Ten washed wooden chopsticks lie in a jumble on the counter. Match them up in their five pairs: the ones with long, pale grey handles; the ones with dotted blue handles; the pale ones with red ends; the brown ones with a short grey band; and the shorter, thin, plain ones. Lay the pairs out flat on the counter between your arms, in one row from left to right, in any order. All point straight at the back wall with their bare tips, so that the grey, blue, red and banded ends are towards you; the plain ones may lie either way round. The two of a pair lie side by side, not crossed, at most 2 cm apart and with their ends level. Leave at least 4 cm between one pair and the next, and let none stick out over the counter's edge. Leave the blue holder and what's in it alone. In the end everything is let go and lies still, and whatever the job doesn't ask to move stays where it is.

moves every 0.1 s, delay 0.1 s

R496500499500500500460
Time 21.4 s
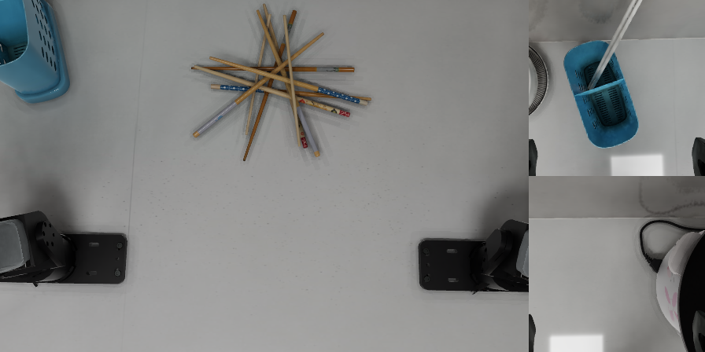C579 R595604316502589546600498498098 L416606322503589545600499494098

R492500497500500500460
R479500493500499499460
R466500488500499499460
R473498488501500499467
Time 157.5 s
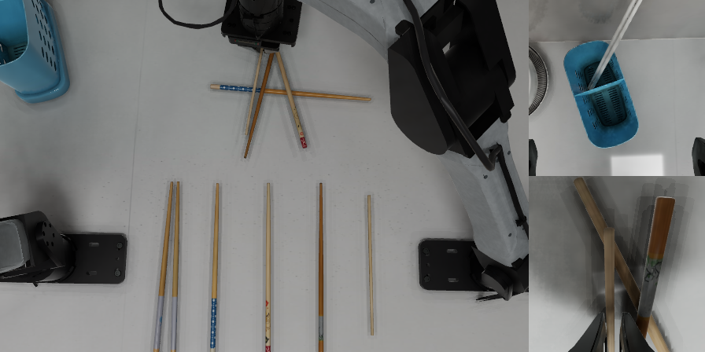C579 R501676330501600499598499482011 L416606322503589545600499494098

R498500499
hold
R498500499
R498500499
R498500499
R498500499
R498500499
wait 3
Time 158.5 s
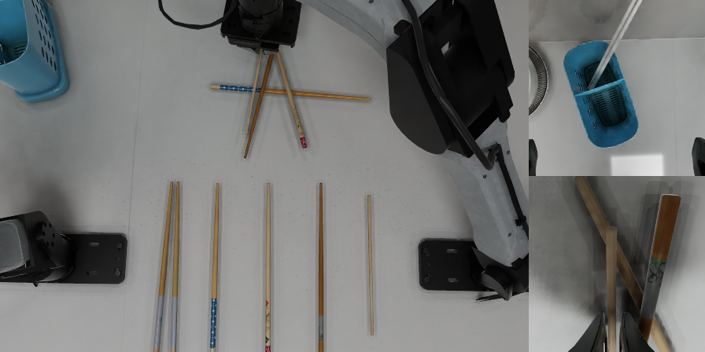C579 R501676330500600498598499482011 L416606322503589545600499494098

hold
hold
hold
hold
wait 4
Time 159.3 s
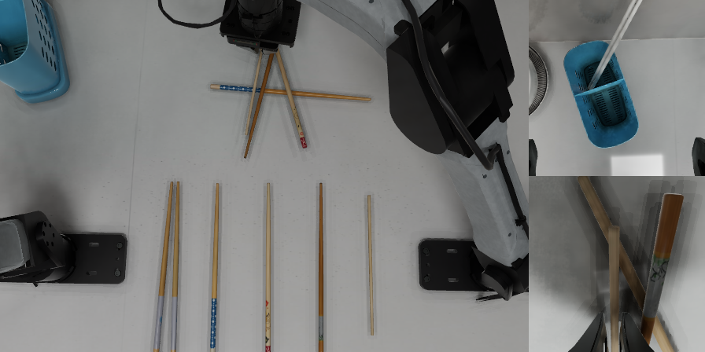C579 R500676330500600498598500482011 L416606322503589545600499494098

hold
R501500500500500500495
R501500500500500500495
R501500500500500500495
R501500499500500500495
hold
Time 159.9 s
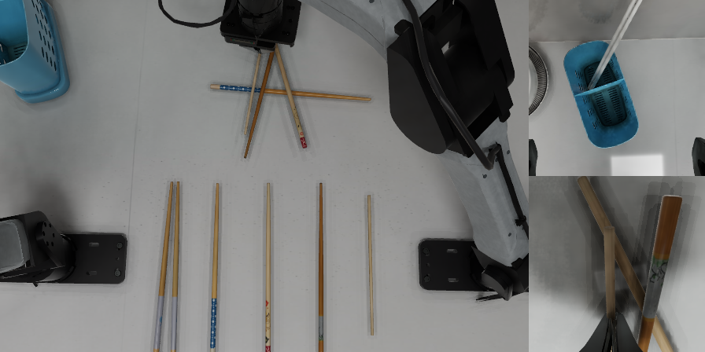C579 R501676330500600498598500482003 L416606322503589545600499494098

hold
hold
R500500499500500500507
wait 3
R500498500
R499495501501500500500
R499488501
R499480501
R500472499
R501468497
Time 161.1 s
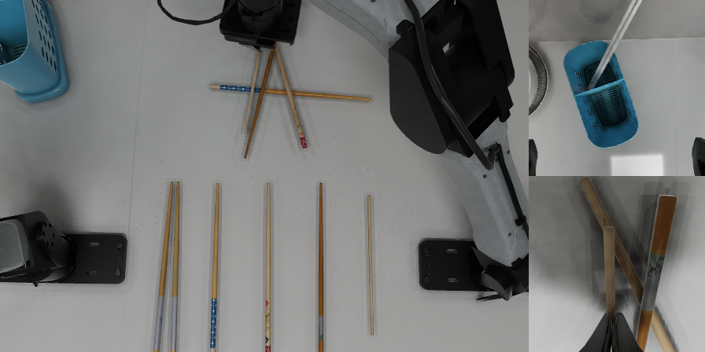C579 R500674330499600498598500481003 L416606322503589545600499494098

R509472485500498500500
R515473474501497500500
R521476465501496501500
R520479464503496503500
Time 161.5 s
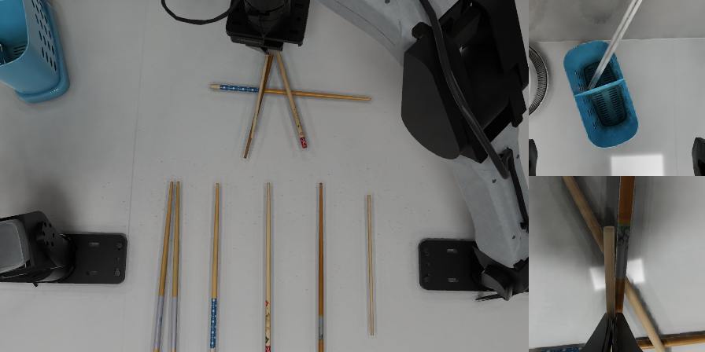C579 R505670325502600495598497481003 L416606322503589545600499494098

R515484465504496504500
R513489465504495504500
R512491465504496504500
R513491465504496504500
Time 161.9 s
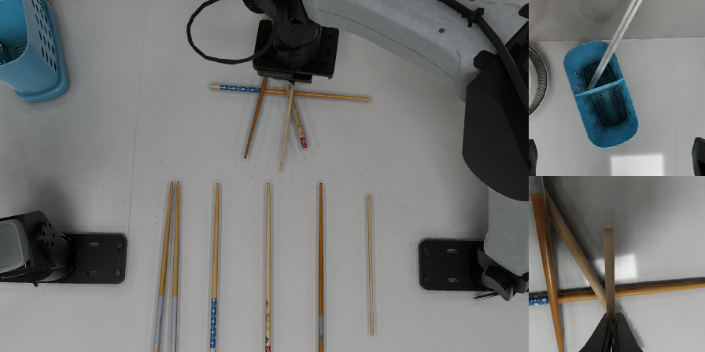C579 R513667312503600495599496484003 L416606322503589545600499494098

R507490476504497504500
R508490476504497504500
R510492473504498504500
R517494464503497503500
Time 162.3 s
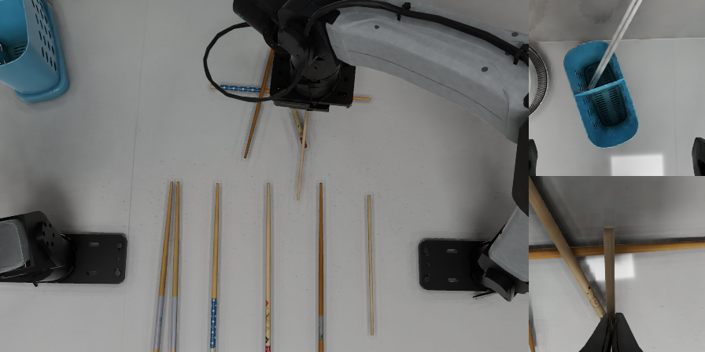C579 R518666302502600496599498487003 L416606322503589545600499494098

R511492473503498503500
R510492475503498503500
R512494473503498503500
R519496463502497502500
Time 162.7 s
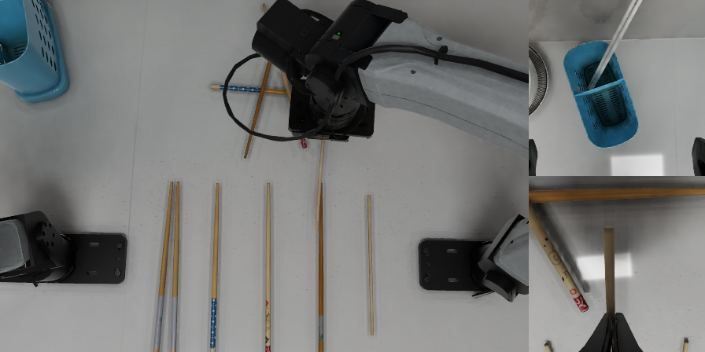C579 R523665293501600497599499489003 L416606322503589545600499494098

R514495472502498502500
R513494473502498502500
R515496471
R521498462501498501500
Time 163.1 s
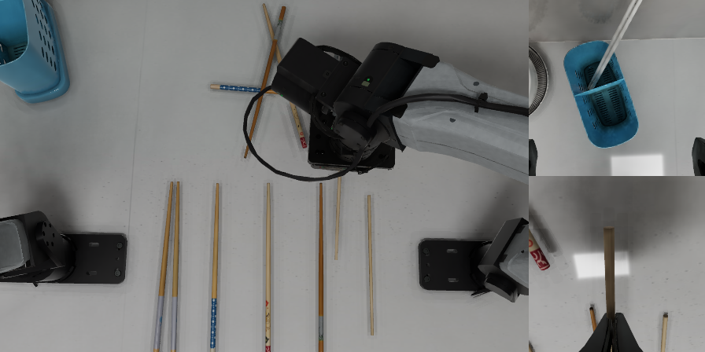C579 R528665283501600498600499492003 L416606322503589545600499494098

R516496472
R516497472501499501500
R518499469
R523500462500498500500
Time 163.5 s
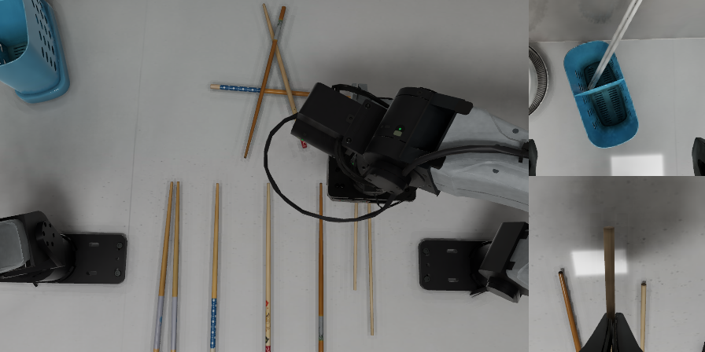C579 R533664273500600498600500494003 L416606322503589545600499494098

R524503463500498500500
R522507468
R518509475500499499500
R512513484
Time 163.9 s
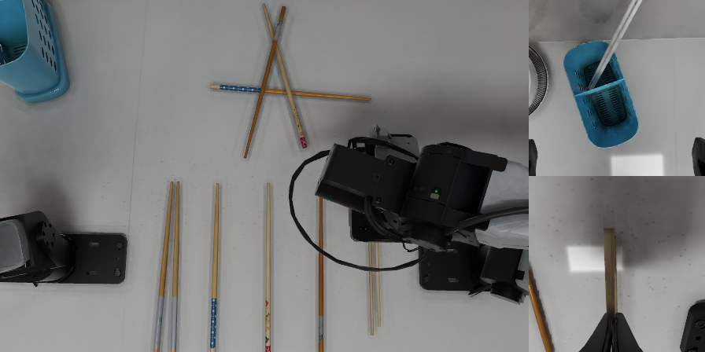C579 R540666261499600499600501498003 L416606322503589545600499494098

R506514491
R503516495
R499510497
R497509499
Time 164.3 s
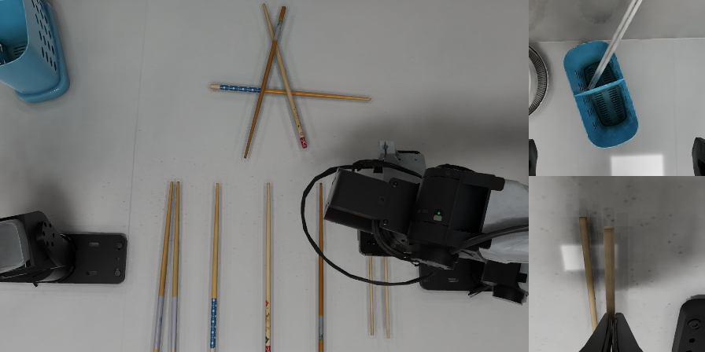C579 R543670258501600498600499497003 L416606322503589545600499494098

R497509499
R499511499
R500511499
R499509499
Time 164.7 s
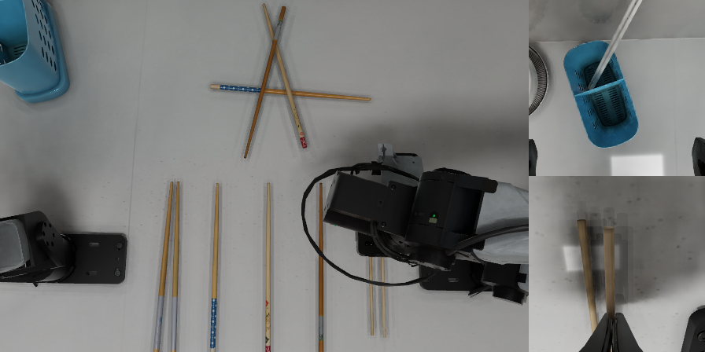C579 R542673258501600498600499497003 L416606322503589545600499494098

R499508499
R499507499
R499505499
R500503499
